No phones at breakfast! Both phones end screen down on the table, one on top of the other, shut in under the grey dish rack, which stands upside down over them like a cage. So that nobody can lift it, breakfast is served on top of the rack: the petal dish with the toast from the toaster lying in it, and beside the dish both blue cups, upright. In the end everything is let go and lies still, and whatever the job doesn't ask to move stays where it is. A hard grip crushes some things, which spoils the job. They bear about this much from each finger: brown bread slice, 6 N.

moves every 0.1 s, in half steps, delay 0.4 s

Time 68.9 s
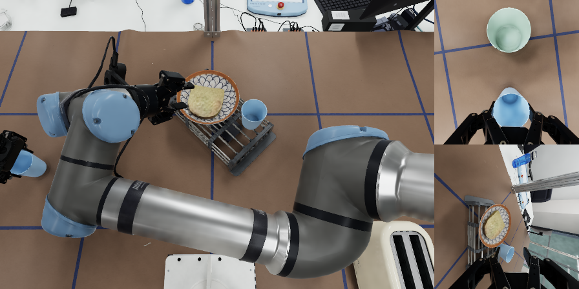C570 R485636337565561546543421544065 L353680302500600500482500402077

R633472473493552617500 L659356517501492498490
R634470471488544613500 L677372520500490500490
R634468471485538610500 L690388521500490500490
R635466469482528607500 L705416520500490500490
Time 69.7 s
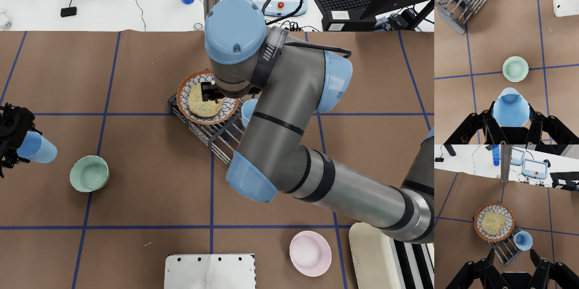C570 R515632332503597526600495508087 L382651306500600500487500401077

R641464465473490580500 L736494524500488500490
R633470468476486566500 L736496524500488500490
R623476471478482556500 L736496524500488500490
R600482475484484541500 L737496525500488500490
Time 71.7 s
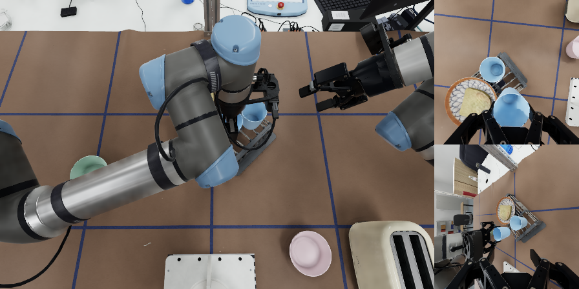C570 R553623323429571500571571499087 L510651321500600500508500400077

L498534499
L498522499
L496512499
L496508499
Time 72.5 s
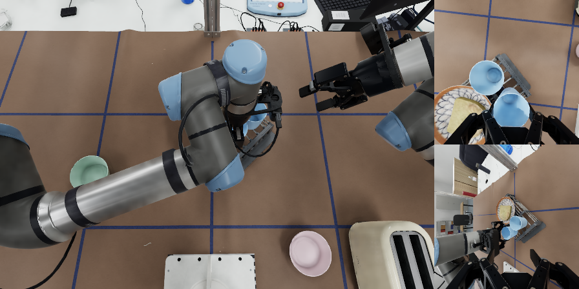C570 R553623324430571500571570499087 L514662321500600500508500400077

L498500499500498500514
L500500500500498500511
L500490500500500500511
L500482500500500500511
L500458500500500500511
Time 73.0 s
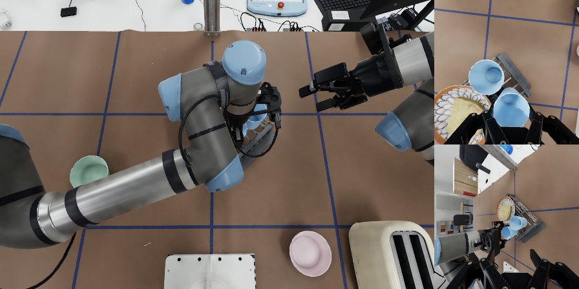C570 R553623324430571500571570499087 L514663321500600500508500400077

L502436501
L503396503
L503366503
L503352503
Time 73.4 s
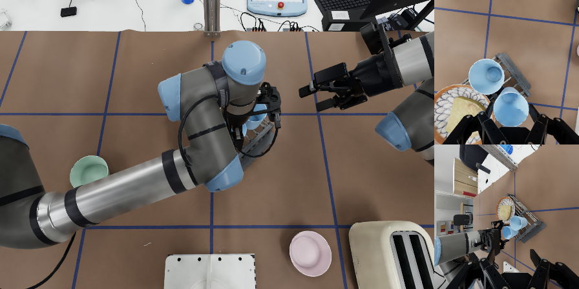C570 R553623323429571500571571499087 L514662321500600500508500400088

L502346501
L502368501
L502390501
L502424501
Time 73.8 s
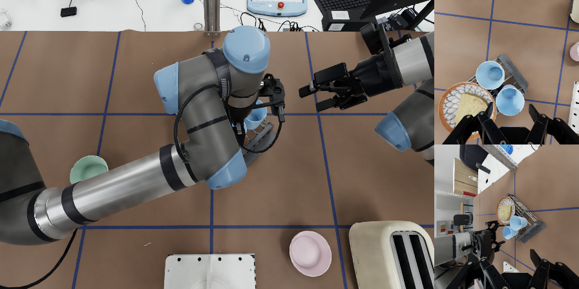C570 R553623323429571500571571499087 L514652321499600500509500400088

L502452501
L501472503
L501482503
L501490503
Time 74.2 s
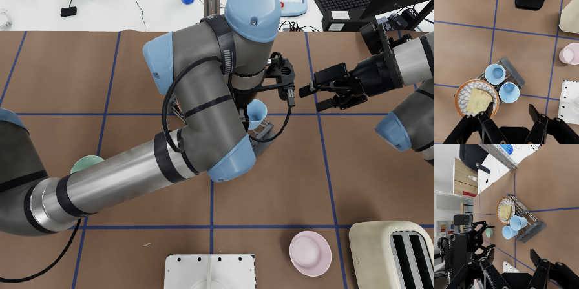C570 R553623323429571500571571499087 L514637321499600500509500400088

L502494501
hold
hold
L500504500
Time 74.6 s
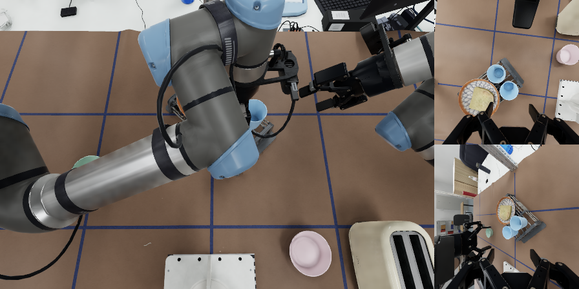C570 R553623323429571500571571499087 L514632321500600500509500400088

L500504500
L500504500
L500504500
L498504499
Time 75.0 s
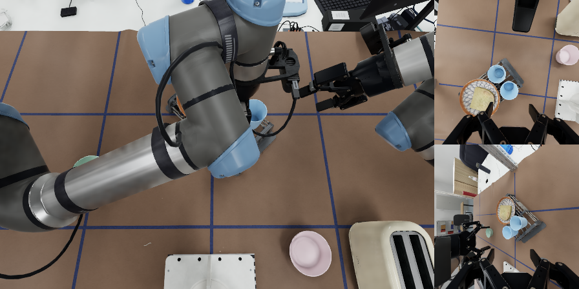C570 R553623323429571500571571499087 L514632322500600500508500400088

L498504499
L498504499
L498504499
hold
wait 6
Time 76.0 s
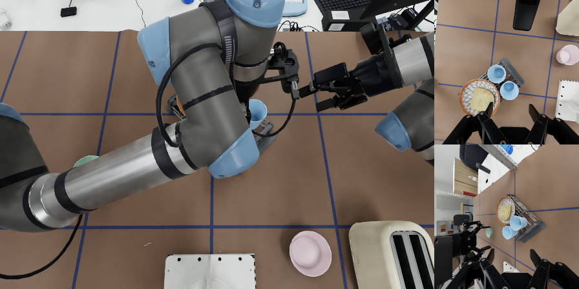C570 R553623323429571500571571499087 L514632322500600500509500400088

hold
hold
hold
hold
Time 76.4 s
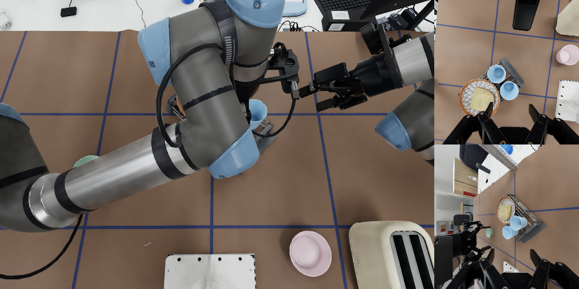C570 R553623323429571500571571499087 L514632321500600500509500400088

hold
hold
hold
hold
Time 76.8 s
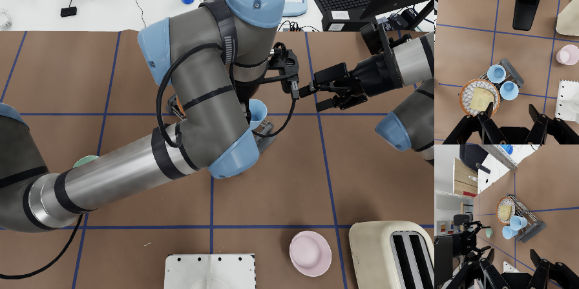C570 R553623323429571500571571499087 L514632321500600500509500400088

done
